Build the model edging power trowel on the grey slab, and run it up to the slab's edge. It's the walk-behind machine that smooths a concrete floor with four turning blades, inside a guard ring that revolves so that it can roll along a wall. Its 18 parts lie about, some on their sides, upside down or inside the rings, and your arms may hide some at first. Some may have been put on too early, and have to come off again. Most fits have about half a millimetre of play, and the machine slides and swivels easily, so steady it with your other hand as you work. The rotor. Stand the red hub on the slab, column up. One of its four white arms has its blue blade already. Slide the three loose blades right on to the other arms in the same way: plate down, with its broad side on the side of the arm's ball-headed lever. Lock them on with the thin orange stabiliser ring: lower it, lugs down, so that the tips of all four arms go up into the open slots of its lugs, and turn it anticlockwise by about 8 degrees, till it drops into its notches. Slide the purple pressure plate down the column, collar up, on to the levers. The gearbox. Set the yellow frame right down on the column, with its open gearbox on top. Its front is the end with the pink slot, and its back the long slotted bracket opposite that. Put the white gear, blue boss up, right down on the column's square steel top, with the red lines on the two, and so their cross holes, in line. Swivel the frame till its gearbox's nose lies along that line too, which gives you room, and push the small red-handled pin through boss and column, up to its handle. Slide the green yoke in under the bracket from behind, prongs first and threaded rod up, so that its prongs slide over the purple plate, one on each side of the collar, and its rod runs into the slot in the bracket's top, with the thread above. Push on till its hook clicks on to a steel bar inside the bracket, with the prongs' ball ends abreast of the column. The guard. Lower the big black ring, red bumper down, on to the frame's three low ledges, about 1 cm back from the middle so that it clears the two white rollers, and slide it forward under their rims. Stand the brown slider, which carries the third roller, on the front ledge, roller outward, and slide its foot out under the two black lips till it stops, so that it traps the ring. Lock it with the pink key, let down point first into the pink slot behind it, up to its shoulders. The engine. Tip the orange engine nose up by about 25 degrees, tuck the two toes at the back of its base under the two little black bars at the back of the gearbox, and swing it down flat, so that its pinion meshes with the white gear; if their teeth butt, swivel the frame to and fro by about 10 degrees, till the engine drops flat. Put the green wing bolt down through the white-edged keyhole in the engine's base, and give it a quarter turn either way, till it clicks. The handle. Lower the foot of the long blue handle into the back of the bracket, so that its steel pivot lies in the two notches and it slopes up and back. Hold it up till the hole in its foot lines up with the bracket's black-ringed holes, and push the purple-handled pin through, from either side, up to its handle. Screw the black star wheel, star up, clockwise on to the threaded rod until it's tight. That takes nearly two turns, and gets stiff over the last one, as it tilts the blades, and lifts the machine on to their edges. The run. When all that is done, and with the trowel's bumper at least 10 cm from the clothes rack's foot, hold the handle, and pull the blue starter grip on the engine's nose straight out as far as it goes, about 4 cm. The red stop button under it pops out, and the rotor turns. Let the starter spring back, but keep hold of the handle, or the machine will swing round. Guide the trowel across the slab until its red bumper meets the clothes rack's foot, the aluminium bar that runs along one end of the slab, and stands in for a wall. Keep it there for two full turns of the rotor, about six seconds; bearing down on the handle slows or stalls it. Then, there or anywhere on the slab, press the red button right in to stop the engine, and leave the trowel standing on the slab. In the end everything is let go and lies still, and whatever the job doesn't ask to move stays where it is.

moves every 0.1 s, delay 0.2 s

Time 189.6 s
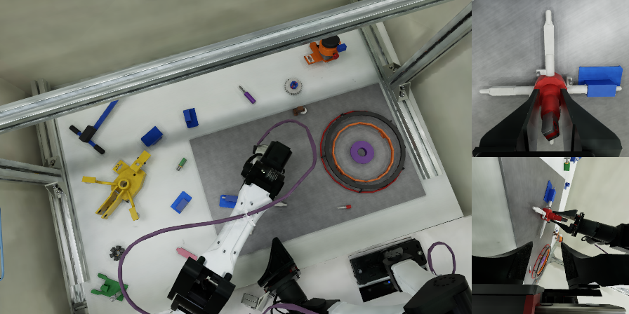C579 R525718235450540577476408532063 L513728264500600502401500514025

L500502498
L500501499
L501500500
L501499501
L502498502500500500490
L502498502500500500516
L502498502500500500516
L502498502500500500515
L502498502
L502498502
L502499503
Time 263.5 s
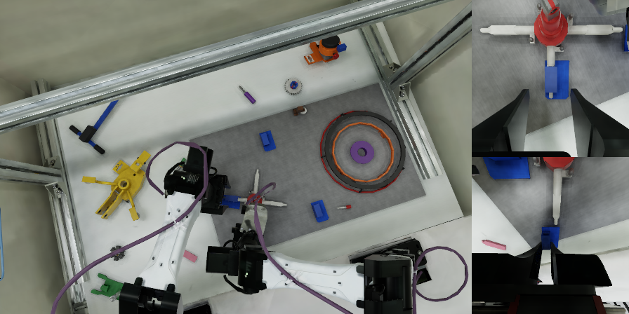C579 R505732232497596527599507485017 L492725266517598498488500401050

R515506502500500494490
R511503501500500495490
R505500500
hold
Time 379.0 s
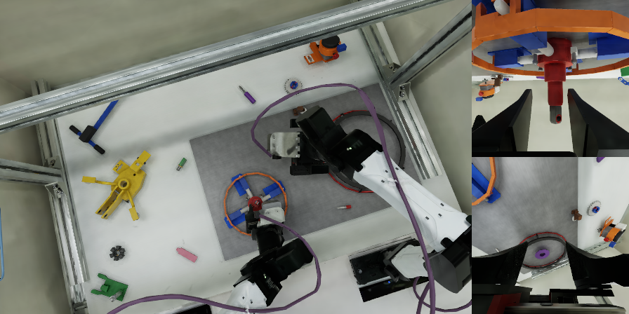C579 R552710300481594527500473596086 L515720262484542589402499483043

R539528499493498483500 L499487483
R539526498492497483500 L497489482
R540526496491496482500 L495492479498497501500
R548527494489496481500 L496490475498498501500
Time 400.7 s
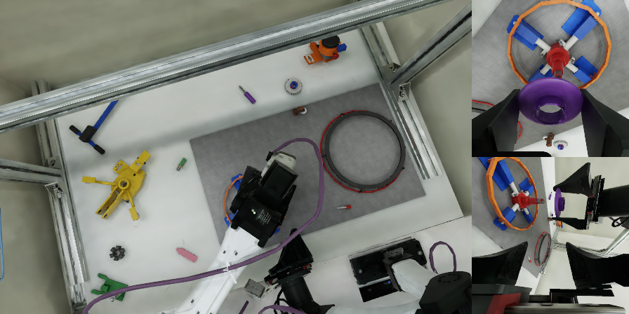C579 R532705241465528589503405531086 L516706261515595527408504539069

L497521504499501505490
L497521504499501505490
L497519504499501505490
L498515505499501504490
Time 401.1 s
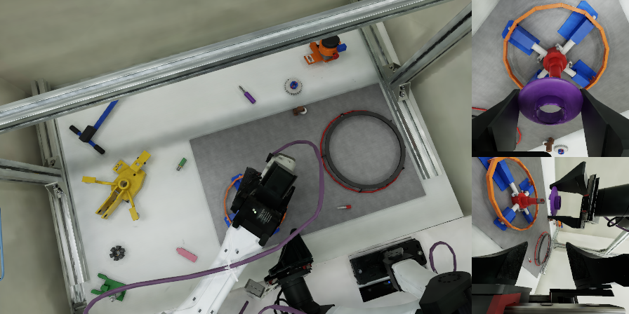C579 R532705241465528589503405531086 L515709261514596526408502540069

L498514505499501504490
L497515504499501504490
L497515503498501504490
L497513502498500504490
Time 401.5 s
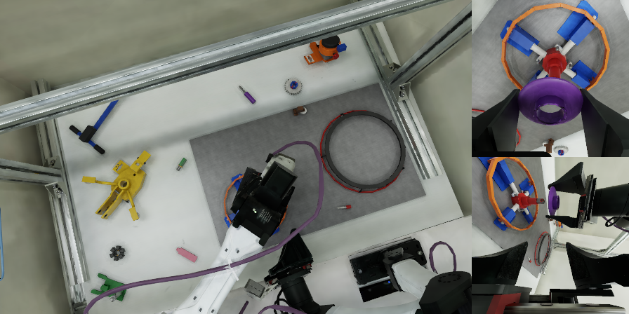C579 R532705241465528589503405531086 L515710261514596526408502540069

L498508502499500503490
L498502501
L499498501
L500497500
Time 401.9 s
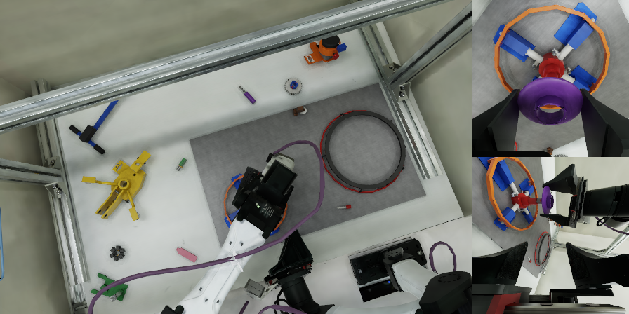C579 R532705241465528589503405531086 L514714262510597524409499541069

L500497500
L501497500
L501497500
L501497500
L501497500
L501497500
L501497500
L501498500
L500498500
L500498500
L500498500
L500498500
L500498500
L500498500
L500498500
L500500500
L500502500
L500506501
L500510501
L499515501
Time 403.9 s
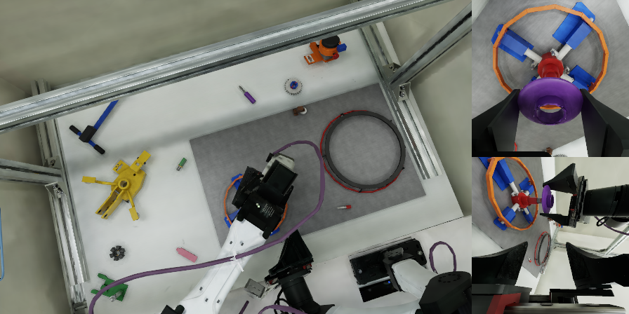C579 R532705241466528589503405531086 L514714262510596525409499541069

L498519501
L498520502500499499490
L499520503
L499520503
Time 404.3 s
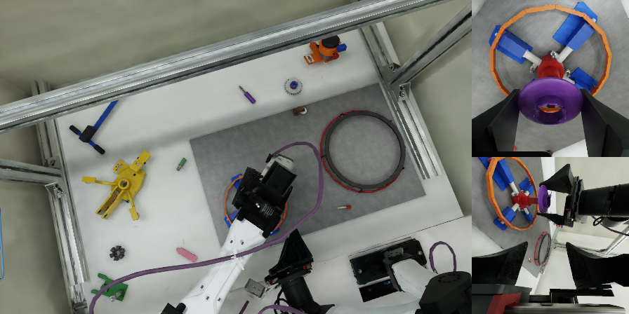C579 R532705241466528589503405531086 L514717262510596525409499541069

L500518503
L499517503
L499517502500500499490
L498518501
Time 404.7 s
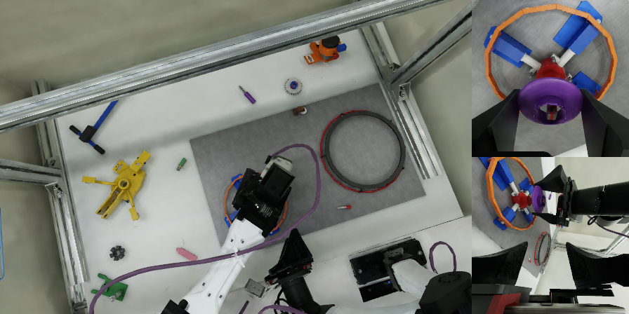C579 R532705241466528589503405531086 L514720262510596526409499541069

L498519501
L498516501
L498515502
L497514501
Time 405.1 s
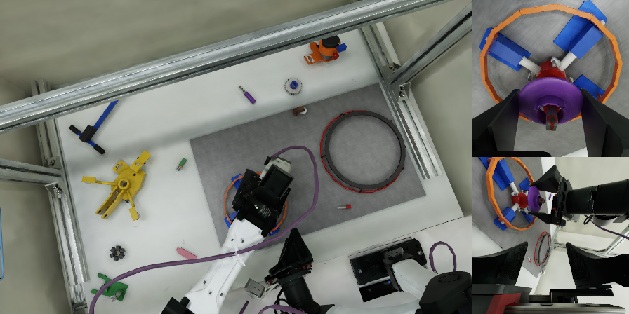C579 R532705241466528589503405531086 L514723262511596527409499541069

L497513500
L497512500
L496511500
L496511499
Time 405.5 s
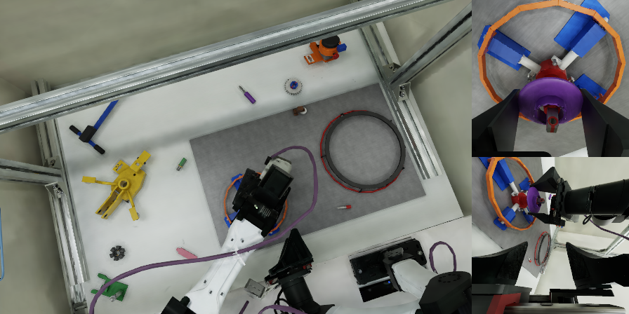C579 R532705241466528589503405531086 L515724263512595528409499541069

L496511499
L496511499
L497509500
L498508500
L499505500
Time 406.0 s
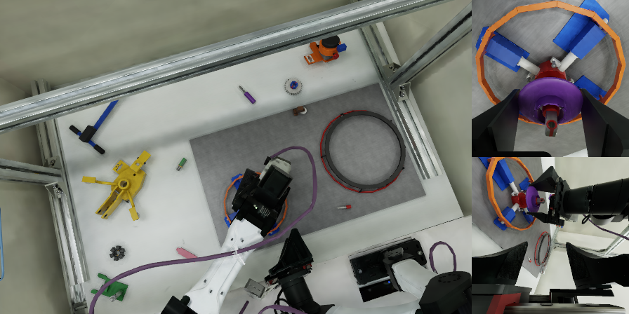C579 R532705241466528589503405531086 L514725263511596527409499541069

L500502499
hold
hold
hold
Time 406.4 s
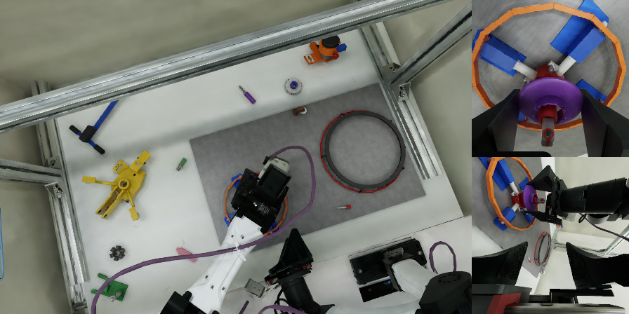C579 R532705241466528589503405531086 L514727263511596526409499541069

L502499499
L502499498500500499490
L503499497
L504499496500500498490
L504498497
L504497498
L504495499
L504495500
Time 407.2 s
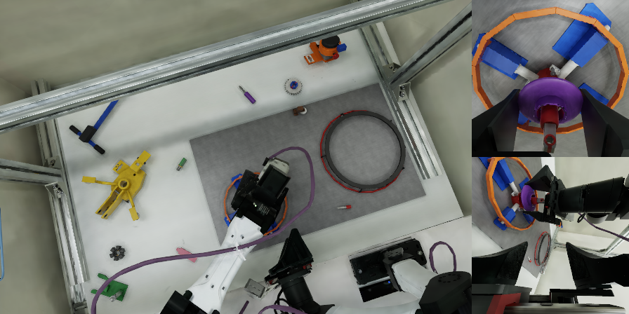C579 R532705241466528589503405531086 L514728262511596525409500541069

L503495500
L502495500
L501495500
L501495500
L501496501
L501496501
L501496501
L501496501
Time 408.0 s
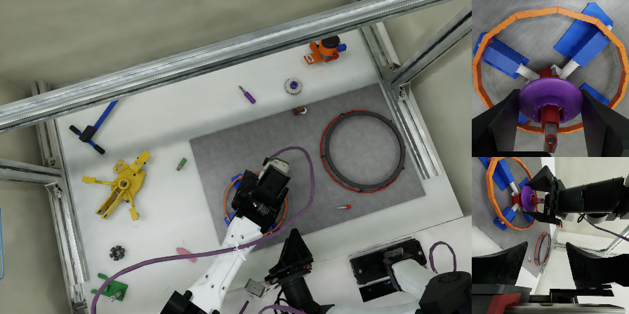C579 R532705241466528589503405531086 L514728262512596525409501541069

L501497500
hold
hold
hold
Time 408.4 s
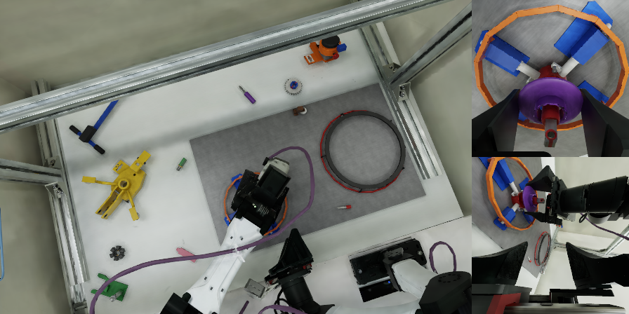C579 R532705241466528589503405531086 L514727262512596526409501540069

hold
L500502500
L500504500499500501490
L500506499
L500508499498500501490
L500507499
L500507499
L500507499
L500507499
L500507499
L500507499
L500507499
L500507499
L499506499
L500503500
hold
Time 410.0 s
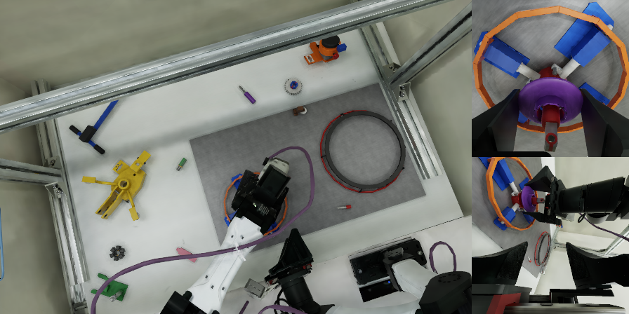C579 R532705241466528589503405531086 L514728262512596525408501540069

hold
L500502499
L500504500
L500507500
L500510499501501500490
L499510499
L499510499
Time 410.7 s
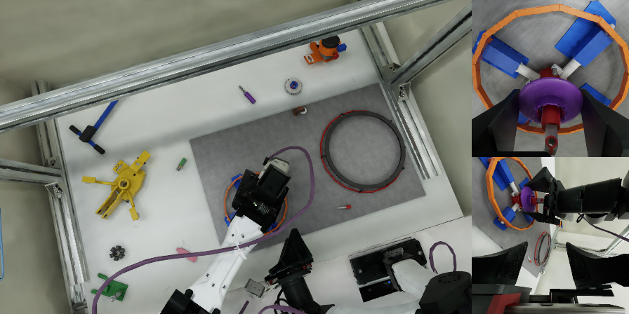C579 R532705241466528589503405531086 L514729262512596525408501540069

L500508499
L500506499
L499505499
L499503499
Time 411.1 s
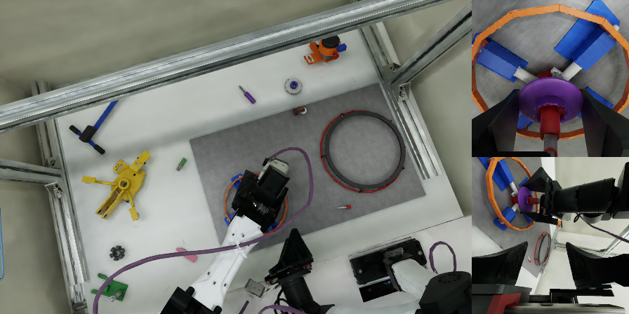C579 R532705241466528589503405531086 L514731262512596525408501540069

L499503499
L499503499
L499502499
hold
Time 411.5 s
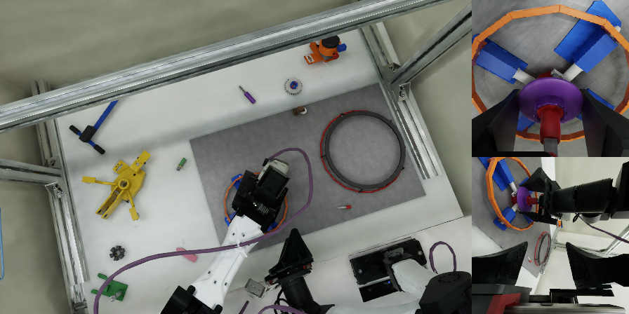C579 R532705241466528589503405531086 L514732262512596525408501540069

hold
hold
L499500499500500500518
L499500499500500500518
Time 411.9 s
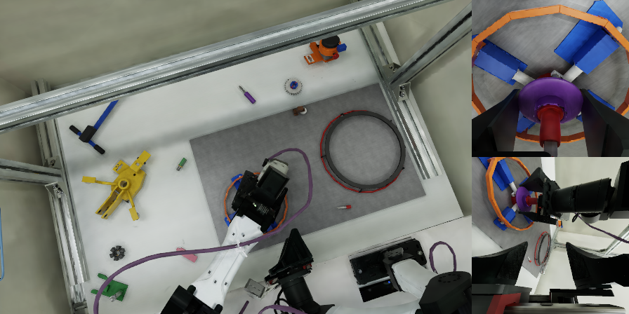C579 R532705241466528589503405531086 L514732262512596525408501540069

L499500499500500500517
L500498501
L501496502
L501496502
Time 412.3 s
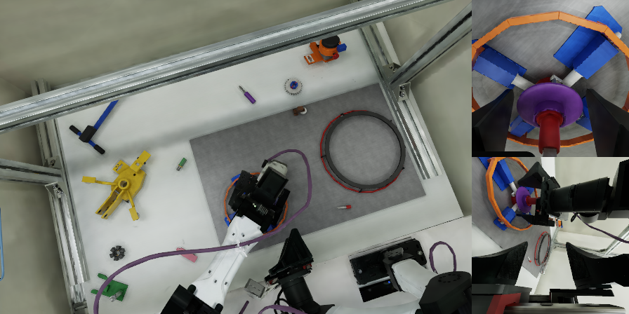C579 R532705241466528589503405531086 L514733261512596525408501540086

L501496502
L501496501
L501496501
L500492500
L500488499
L498476496
L497464493
L496447492
L496435491
L495436489
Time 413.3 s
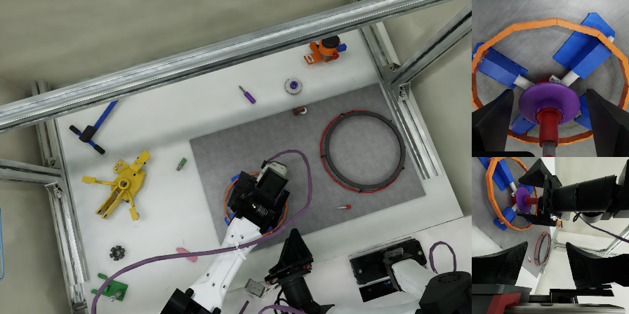C579 R532705241466528589503405531086 L513729260511596524409501540086

L493442486
L490461486497500502500
L487475487496500502500
L474489493496500503475
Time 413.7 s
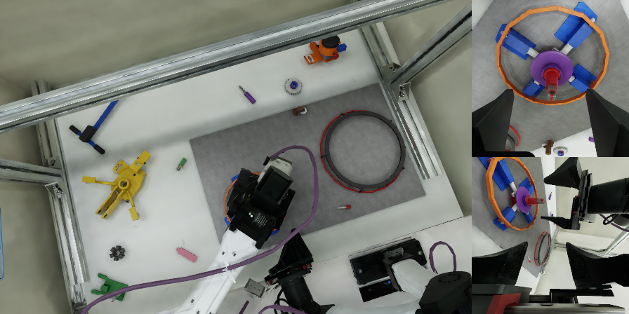C579 R532705241466528589503405531086 L514711260514595528409502541086

L463496499497501502475
L454498504498502502481
L447502506498502502500
L448504505498504502500
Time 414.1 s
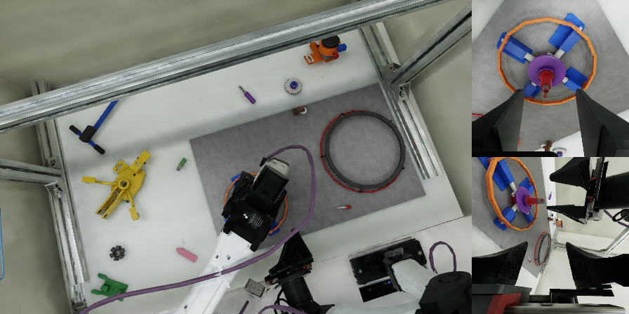C579 R532705241466528589503405531086 L508708259513596525409501542062

L463504502498504501500
L465504502498505501500
L464504503499505500500
L457505504499505500500
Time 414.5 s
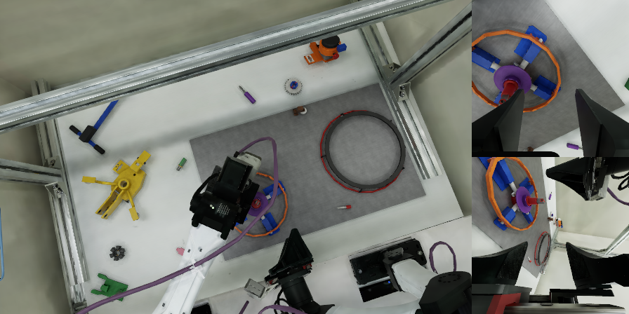C579 R532705241466528589503405531086 L494709262511597523409500542061

L462503503499504500500
L463502505500505500500
L464503505500506500500
L458505505499506500500
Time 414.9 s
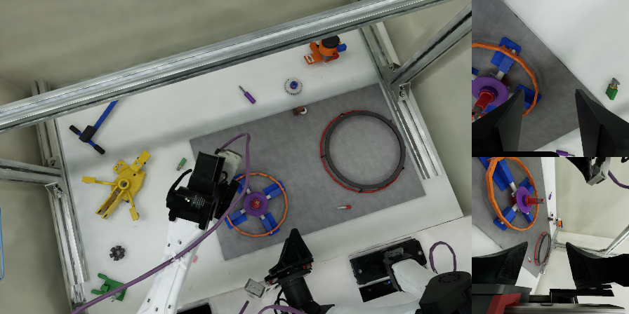C579 R532705241466528589503405531086 L482711264510597521410500544061

L465505504499504500500
L464507504498504500500
L464509503497505500500
L459511505497506500500
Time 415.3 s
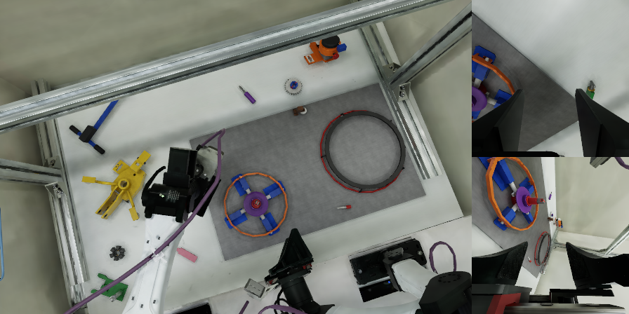C579 R532705241466528589503405531086 L470711266510597522411499547061

L465511504496504500500
L464511505496504500500
L465509507497505500500
L459509508497506500500
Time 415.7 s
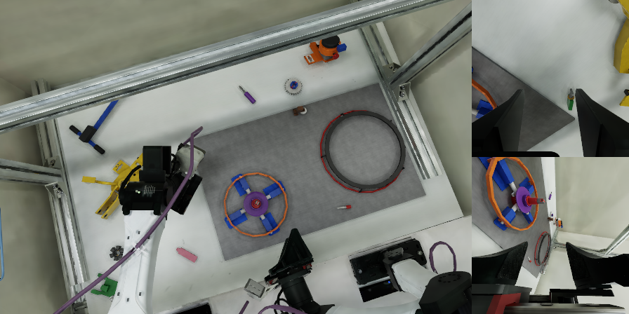C579 R532705241466528589503405531086 L458713268509597521413498549061

L466508505496504500500
L464509504496504500500
L465510504496505499500
L459510505496505499500
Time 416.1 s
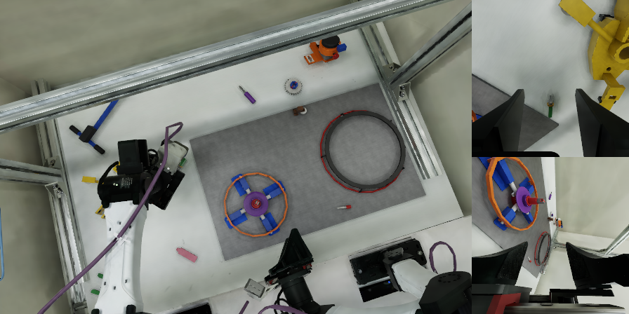C579 R532705241466528589503405531086 L447714271508598520414497551061

L466510503496504499500
L467510501495504499500
L474509500495505499500
L475507502496504499500
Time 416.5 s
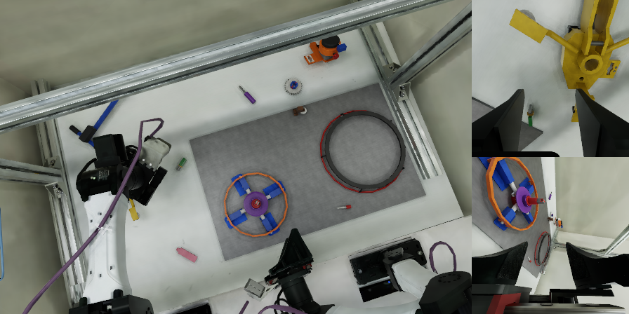C579 R532705241466528589503405531086 L435716273508598519416496554061

L477508501496503498500
L479508498496502498500
L485508497496502498500
L489507496496502497500
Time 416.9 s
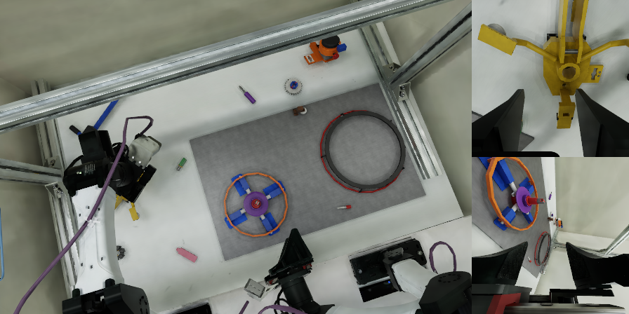C579 R532705241466528589503405531086 L428717276507598518418495557061

L491507497496501497500
L490507498496500497500
L490508497496500497500
L490508496496500497500
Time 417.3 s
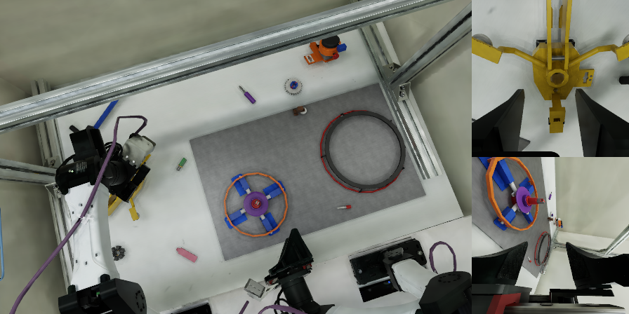C579 R532705241466528589503405531086 L424717276507598517419495559061

L491507496496500497500
L494506496497500497500
L497506496497500497500
L499506495497499497500
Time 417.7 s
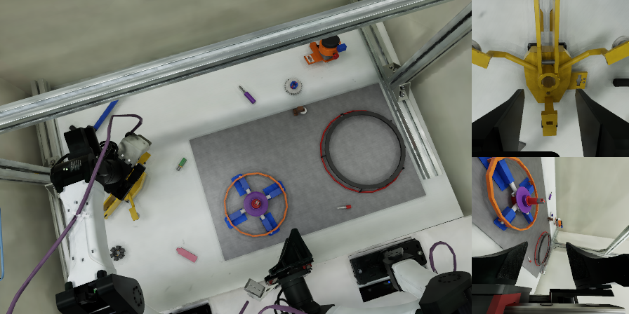C579 R532705241466528589503405531086 L421718277506598517420495559061

L499507495497499497500
L500507495496499497500
L500506495496499497500
L500506495497499497500
L500504496498499498500
